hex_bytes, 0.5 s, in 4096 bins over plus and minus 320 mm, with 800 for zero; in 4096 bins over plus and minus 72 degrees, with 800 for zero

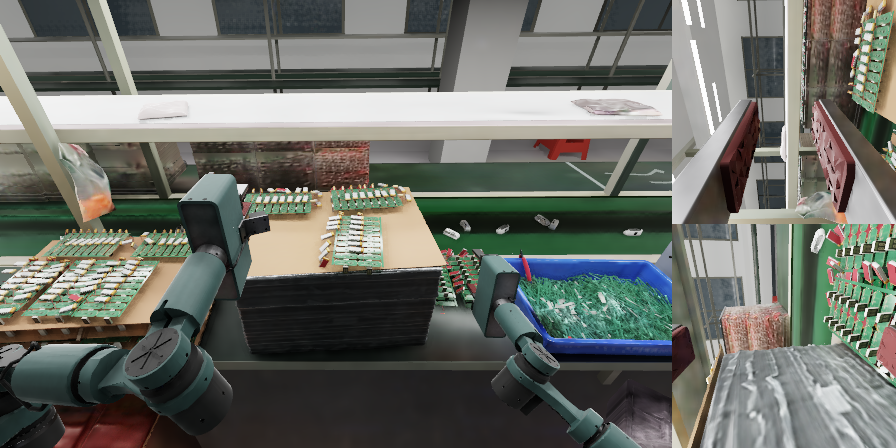R 326 525 571, 3 22 98, -1 98 -22, 85. L -151 251 444, 2 1 100, 0 100 -1, 23. Base. Camera 715, -1 56 83, 100 1 0

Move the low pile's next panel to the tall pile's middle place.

8008008008008008000027B47EA8158107F47C5BDF800800800
